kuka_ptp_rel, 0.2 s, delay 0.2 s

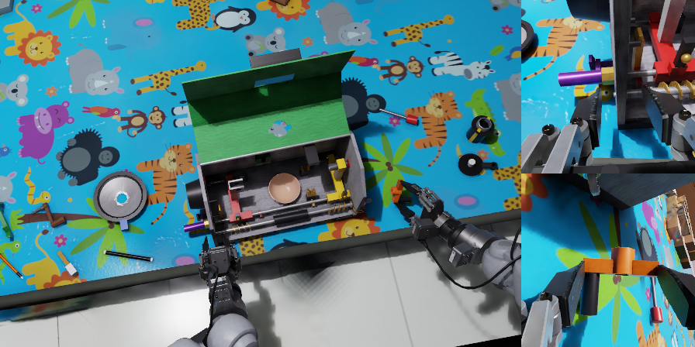R joints -47 35 -35 62 -15 26 23, 492 -329 281, 80 45 -41, 53 -18 83, 63. L joints 48 -54 43 -94 -55 -9 -57, 451 132 300, 82 4 -57, 5 -100 0, 35. Camera 105 84 1605, 35 -6 -93, -17 -99 0

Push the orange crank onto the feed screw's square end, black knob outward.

R: PTP_REL {A1 0.43, A2 0.36, A3 -0.47, A4 -0.60, A5 -1.83, A6 0.48, A7 0.80}
R: GRIP(21.5)
L: GRIP(34.3)
